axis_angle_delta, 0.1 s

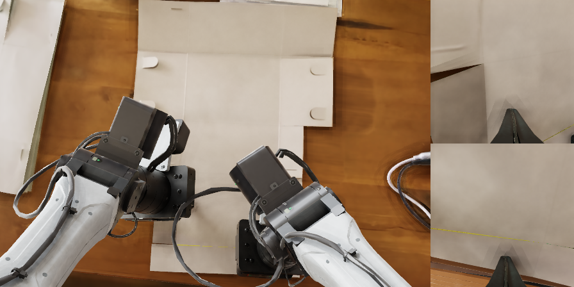R 170 -40 20, -21 19 -96, 0 -98 -19, 0. L 248 66 16, -1 -46 -89, 3 -89 46, 0. Camera 153 21 951, 19 1 -98, 5 -100 0

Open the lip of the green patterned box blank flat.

right position: 0.6 0.3 0.9; rotation: 0.78 -0.56 -0.29 1.2
left position: 0.0 0.7 -1.1; rotation: 1.00 -0.03 0.04 2.6
